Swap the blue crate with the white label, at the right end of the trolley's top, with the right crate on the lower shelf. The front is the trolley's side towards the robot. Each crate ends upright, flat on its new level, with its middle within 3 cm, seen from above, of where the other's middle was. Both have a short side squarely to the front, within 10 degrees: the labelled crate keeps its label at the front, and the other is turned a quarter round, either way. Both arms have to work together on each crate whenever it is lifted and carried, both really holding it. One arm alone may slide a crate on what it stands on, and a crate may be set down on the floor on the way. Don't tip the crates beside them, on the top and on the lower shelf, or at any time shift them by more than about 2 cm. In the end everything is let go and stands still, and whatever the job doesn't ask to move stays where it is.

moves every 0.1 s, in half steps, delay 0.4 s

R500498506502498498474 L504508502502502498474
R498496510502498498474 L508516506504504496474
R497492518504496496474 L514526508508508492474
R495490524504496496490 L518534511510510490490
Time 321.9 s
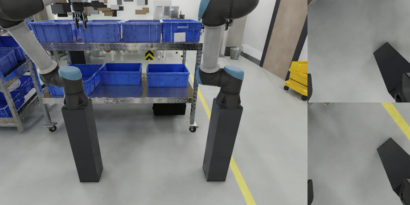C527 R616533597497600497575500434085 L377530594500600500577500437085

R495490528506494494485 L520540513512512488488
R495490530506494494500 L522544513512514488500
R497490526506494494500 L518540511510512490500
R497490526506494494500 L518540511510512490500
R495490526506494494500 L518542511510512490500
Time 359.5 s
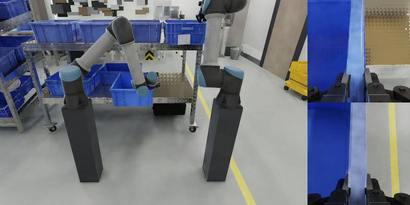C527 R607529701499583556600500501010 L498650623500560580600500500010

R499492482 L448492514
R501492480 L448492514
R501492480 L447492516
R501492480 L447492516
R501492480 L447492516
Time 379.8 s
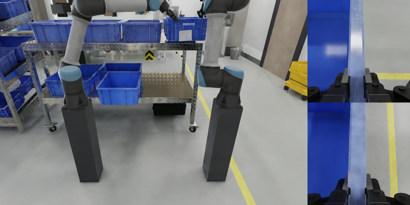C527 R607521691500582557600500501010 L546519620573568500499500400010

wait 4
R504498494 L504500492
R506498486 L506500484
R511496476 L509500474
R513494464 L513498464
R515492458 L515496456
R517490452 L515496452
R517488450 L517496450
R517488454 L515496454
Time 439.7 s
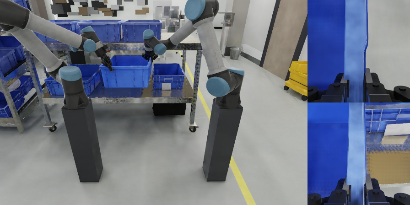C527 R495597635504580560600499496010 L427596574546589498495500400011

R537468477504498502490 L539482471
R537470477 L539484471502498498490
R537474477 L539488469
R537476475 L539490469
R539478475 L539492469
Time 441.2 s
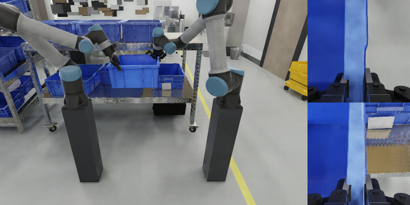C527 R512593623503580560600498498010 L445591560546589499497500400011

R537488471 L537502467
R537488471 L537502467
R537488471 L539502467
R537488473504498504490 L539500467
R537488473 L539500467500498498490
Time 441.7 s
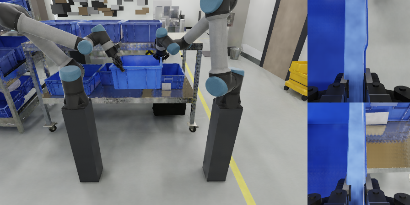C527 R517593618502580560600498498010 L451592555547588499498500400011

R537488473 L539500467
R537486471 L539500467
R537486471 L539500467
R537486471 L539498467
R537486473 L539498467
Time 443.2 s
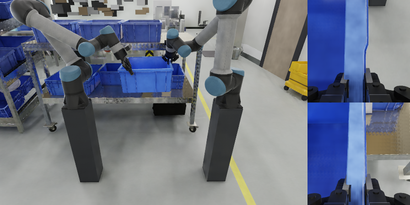C527 R532593605501580560600499500010 L467592541546589500500500400011

R539470477 L541478473
R539468479 L541476473
R539468479 L541476473
R539468479 L541474473
R539468477 L541474473
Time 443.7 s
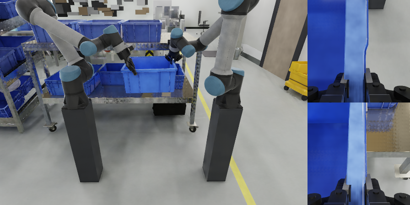C527 R538591601500580560600499501010 L473591537546589500501500400011

R535472481 L537478477
R551446475 L553452472
R569422470502498502490 L571428466500498498490
R585390471 L589394467
R597364471 L601370467
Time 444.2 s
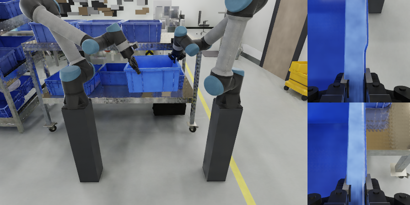C527 R544588598500580560600499501010 L479588533546589500501500400011

R605348477 L609352471
R582376484 L585380481
R584370488 L586374485
R586364493504498502490 L590370489500498500490
R594350499 L598356493
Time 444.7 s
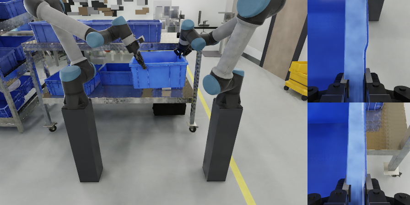C527 R553577594500580560600499502010 L489577529547588501501500400011

R576376500 L580384494
R582370502 L584376498
R586366507506498500490 L590372501500498498490
R600356511 L604362505
R582382508 L584388504
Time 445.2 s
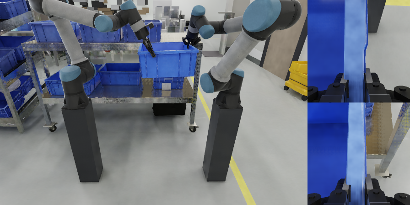C527 R568556593499580560600500503010 L505556526546589502503500400011

R590378511504498500490 L592384509498496498490
R602382515 L604386511
R619378522504496500490 L622382516
R598402517 L600406513
R582422514 L584428512
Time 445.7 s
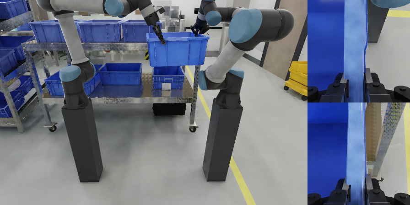C527 R579541594498580560600500504011 L517541527547588502504501400011

R564444510 L564450510
R552458510 L552462508500500500490
R548464509 L548468507
R546468509 L544472507
R544470509 L544474507
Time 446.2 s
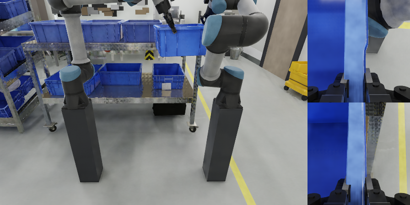C527 R593527597496580560600501506011 L532527529547588503506500400011

R544470507 L544474507
R544472507 L544474507
R544474509 L544476507498500500490
R544476509 L544480509
R546480511 L544482511
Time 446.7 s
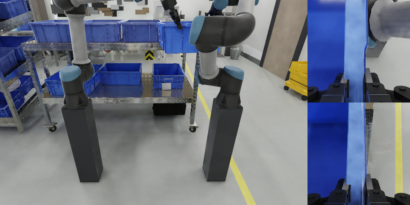C527 R601522599496580560600501506011 L540523530547588503506501400011

R546482513502498498490 L546484511
R546482513 L546484513
R546484515 L546486513
R546484515 L546486513500500498490
R540486513 L540486511
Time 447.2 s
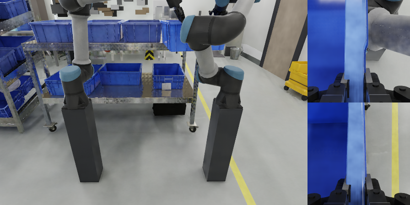C527 R607520601496580560600501506011 L547520532546589503506500400011

R538486517 L538488517
R535486521 L535488521
R535488525 L535486525
R537488529 L535486529
R537488531 L535486531
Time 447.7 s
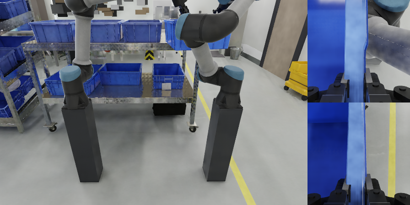C527 R614518603496580560600500507011 L554519534547588504507500400011

R533488527 L531488529
R529488531 L525488533
R525490535 L521488537
R521490539 L519488541
R521490543 L517488545
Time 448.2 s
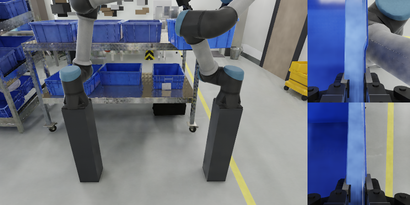C527 R620518607495580560600501507011 L560518537547588504507500400011

R519490545 L517488547
R519490545 L517488547
R515490546 L511488548
R511490546504502498490 L507490550
R507490548 L503490550
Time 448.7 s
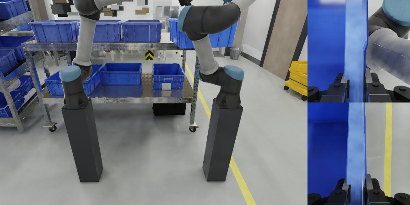C527 R623517612495580560600501507011 L563518543546588504507501400011

R505492548 L501490550500502498490
R503492548 L499490550
R503492548 L499488550498504498490
R503492548502502498490 L499488550
R503490544 L499488548
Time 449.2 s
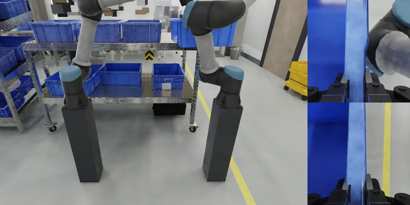C527 R625517619496579561600501506011 L564518550546589504507501400011

R501490544 L497490548
R499490544 L493490548
R497490546 L491490548
R495492546502502498490 L489492550500502500490
R493492546 L489492550
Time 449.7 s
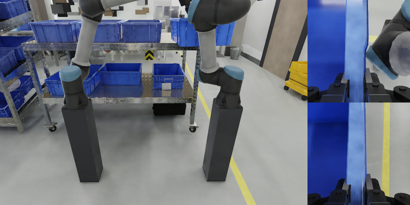C527 R626517625496580560600501506011 L565518557547588503506500400011

R493492546 L489492550
R493492546 L489492550500504498490
R493490546504502498490 L489492548
R493490546 L487492548
R493492546 L487494548
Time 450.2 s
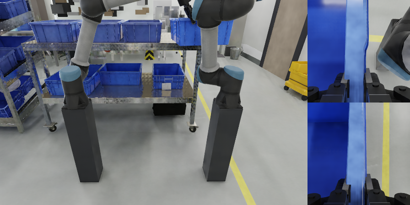C527 R625517632497580560600501505011 L564518564546589502505500400011

R491492546504504498490 L487494548
R491492546 L487494548
R491492546 L487492548500504498490
R493492546 L487492550
R493492546 L487492550
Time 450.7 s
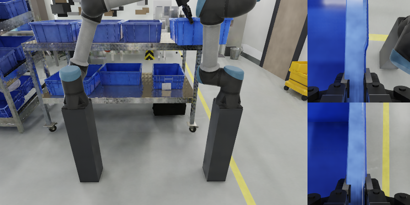C527 R624518639497580560600500504011 L562518571546589502504500400011

R493492546 L487492548
R491492546 L487494548
R491494546 L487494548
R489494546 L485496548
R489494546504502500490 L485496548
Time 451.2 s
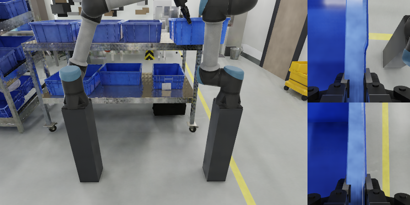C527 R623518645498580560600500503010 L560519579546589502503500400011

R489494546 L485496548
R491494546 L485496550500502498490
R491494546 L485496550
R491494546502502498490 L485496548
R489496546 L485496548
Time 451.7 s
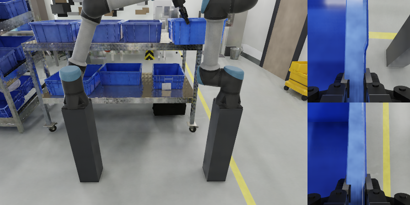C527 R622519653498580560600501503010 L558520587546589502503500400011

R489498546 L485498548500502498490
R489498546 L485500548
R489498546 L483500548
R489498546 L483502548
R489498546 L483502548500502500490
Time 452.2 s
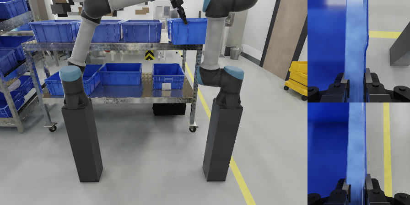C527 R620520660498580560600501502011 L556521594547588501502500400011

R489498546504502498490 L485502548
R489498544 L485500546
R491496534 L487498536
R491496532 L487500532
R491496530 L487500530
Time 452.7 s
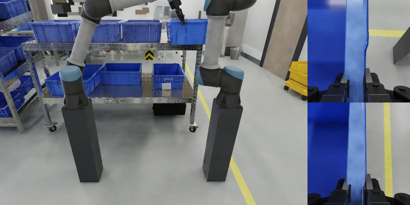C527 R618522666498580560600501502011 L554522600546589501502500400011

R491496530 L487502530
R491496530 L489502530
R491496528 L489502528
R491496526 L489500526
R493496524 L489500524
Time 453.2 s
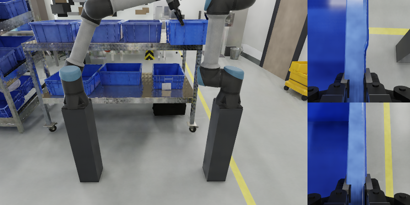C527 R617524671499580560600500501010 L553524606546589501501500400011

R493496522 L491498522
R495496520 L491498520
R495494518 L491498520
R496494516 L491496518
R498496514 L494496516
